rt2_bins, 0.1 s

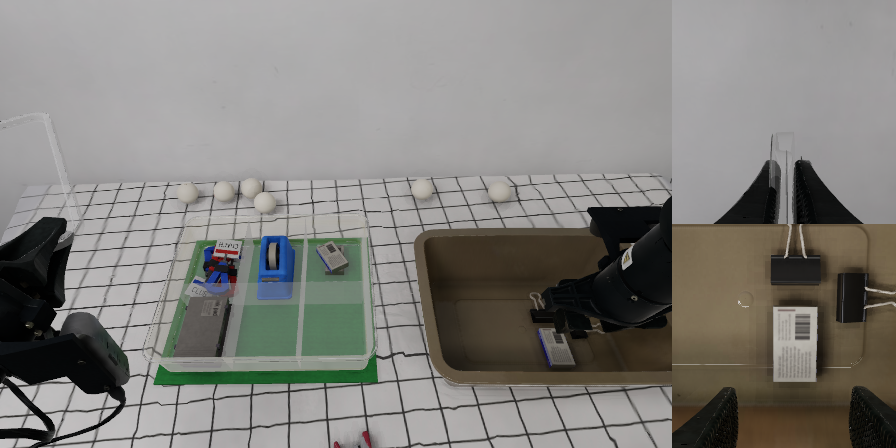R 270 -262 103, 20 -1 -98, 0 -100 1, 47. L 267 283 270, 100 -6 0, 0 0 -100, 6. Camera 13 18 546, 69 2 -73, 0 -100 -3

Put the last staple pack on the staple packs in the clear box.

0 128 128 126 128 128 128 132 128 128 128 128 128 128 255
